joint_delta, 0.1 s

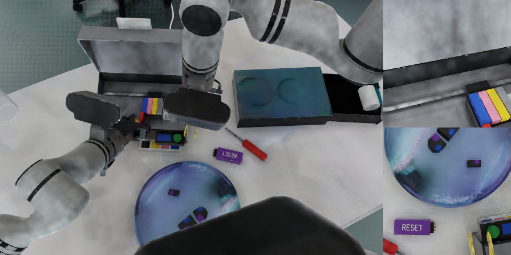R joints 77 88 -123 -70 77 95 -93, 379 -95 160, 6 2 -100, 51 86 5, 23. L joints -35 -101 124 100 153 56 -208, 432 29 104, 57 -42 -71, -60 -80 0, 28. Camera 101 10 725, 40 -14 -91, -34 -94 0

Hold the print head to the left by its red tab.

R467489509490515497490498 L495486503506514513490499
